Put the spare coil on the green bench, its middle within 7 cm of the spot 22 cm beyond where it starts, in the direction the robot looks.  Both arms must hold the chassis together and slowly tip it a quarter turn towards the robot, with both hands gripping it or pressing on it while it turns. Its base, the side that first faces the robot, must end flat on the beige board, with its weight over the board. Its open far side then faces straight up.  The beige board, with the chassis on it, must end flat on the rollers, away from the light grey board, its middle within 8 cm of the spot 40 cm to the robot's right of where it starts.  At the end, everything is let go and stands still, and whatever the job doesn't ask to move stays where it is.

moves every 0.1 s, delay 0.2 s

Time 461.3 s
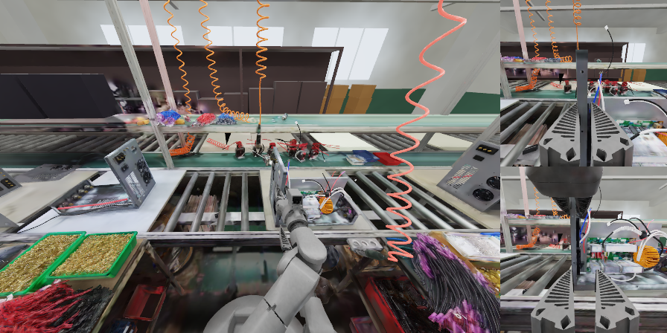C533 R547658351500508600600498500053e572605205 L539618381497515599600500503025e469609247 E500533

L506502499
L506502499
L507502499
L506502499e499500506
L505502499e499500505
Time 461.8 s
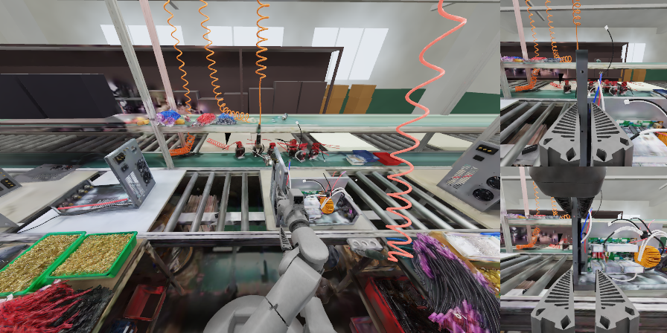C533 R547658351500508600600498500053e572605205 L540618381497515599600500503025e470609248 E500533

L504502500
L504502500
L504502500
L504502499
L504502499
L504502499
L504502499499501500540
L504502499499501500540
L504502499499501500536
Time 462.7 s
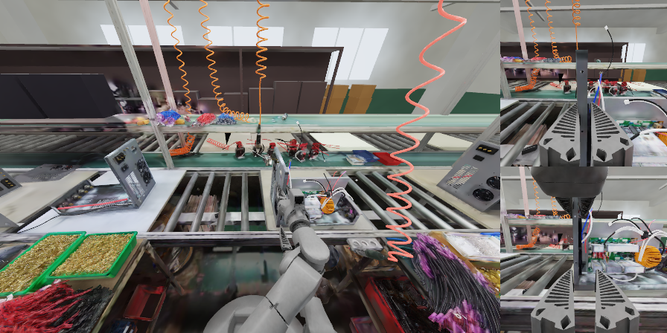C533 R547658351500508600600498500053e572605205 L541618381497515599600500503027e470609249 E500533

L502502500499501500510
L502502500
L501502500
L500502500
L500502500
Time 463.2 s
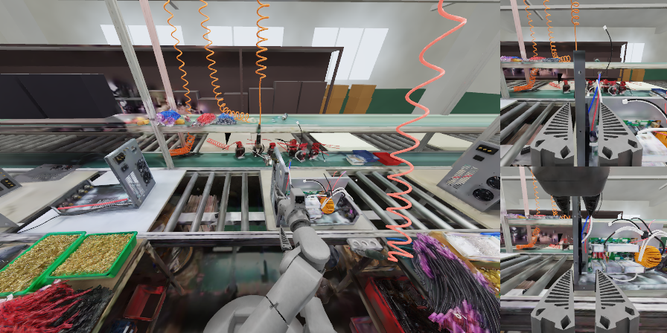C533 R547658351500508600600498500053e572605205 L542618381498516599600500502065e470609248 E500533

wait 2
L500499494
L500497489
L499497486
L497497488
L496490484
L495482479
L494475477
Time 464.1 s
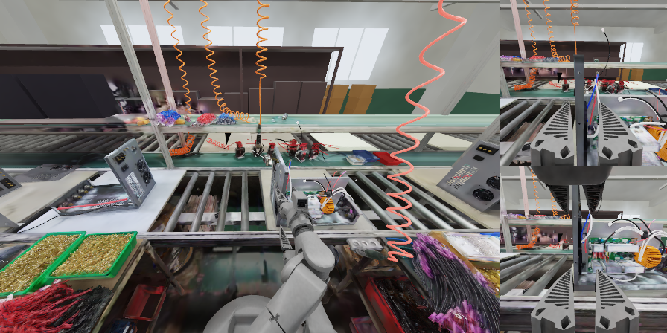C533 R547658351500508600600498500053e572605205 L543616375499516599600499501065e469609244 E500533

L493473478
L493471479e507497475
L493471479e508496474
L495473478
L494472479
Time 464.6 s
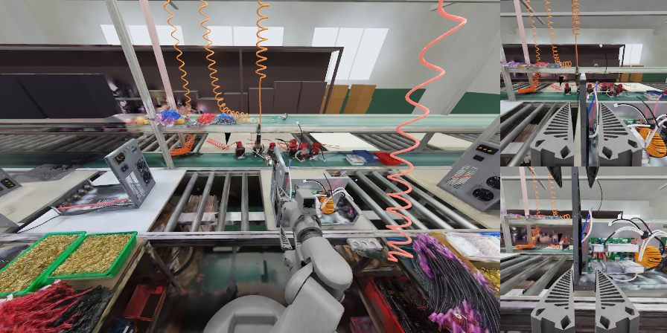C533 R547658351500508600600498500053e572605205 L541603364499516599600500501065e470609235 E500533

L494483488
L494495497
L496499501
L497499501
L497499501
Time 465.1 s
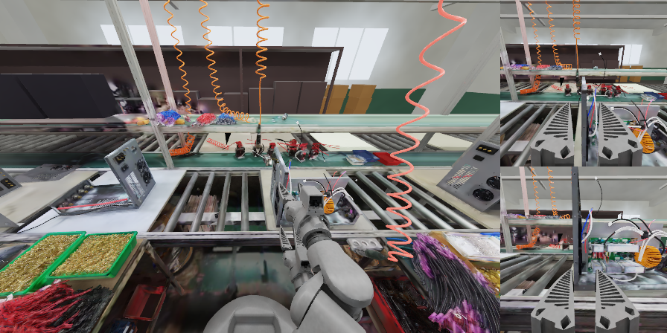C533 R547658351500508600600498500053e572605205 L540594357500516599600499501065e472608229 E500533

L497499501
L498500501
hold
hold
hold
hold
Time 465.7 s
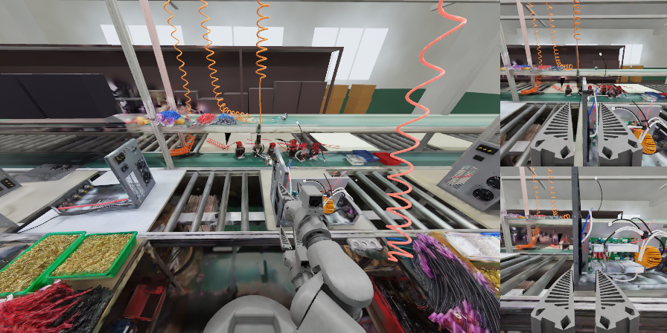C533 R547658351500508600600498500053e572605205 L539594357499516599600500501065e472608229 E500533

hold
hold
hold
hold
hold
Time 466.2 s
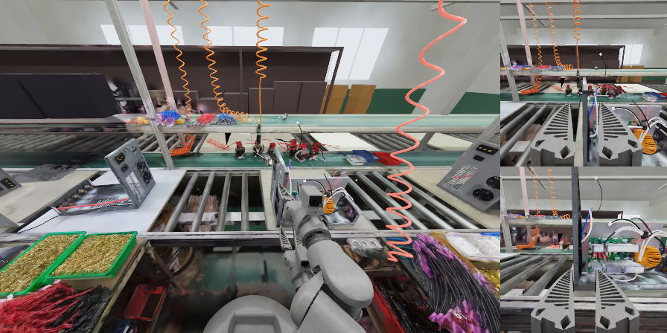C533 R547658351500508600600498500053e572605205 L539594357499516599600500501065e472608229 E500533

hold
hold
hold
hold
hold
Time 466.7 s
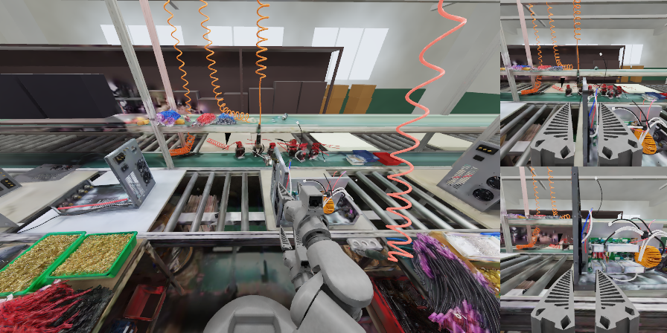C533 R547658351500508600600498500053e572605205 L539594357499516599600500501065e472608229 E500533

done
